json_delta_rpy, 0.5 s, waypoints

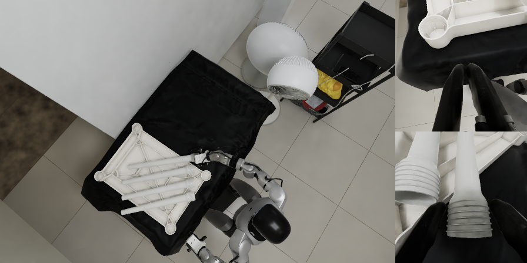R 436 10 61, 55 57 -61, 81 -54 23, 60. L 143 306 63, 72 5 -69, 4 -100 -3, 0. Camera 279 118 1455, 18 -16 -97, -68 -73 0

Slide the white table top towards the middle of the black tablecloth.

{"right": {"position": {"x": -13.4, "y": 3.4, "z": 37.1}, "rotation": {"roll": -0.8, "pitch": 1.2, "yaw": 1.3}, "grip": 0.87}, "left": {"position": {"x": 18.9, "y": -13.1, "z": 1.3}, "rotation": {"roll": -0.4, "pitch": -0.1, "yaw": 0.0}}}
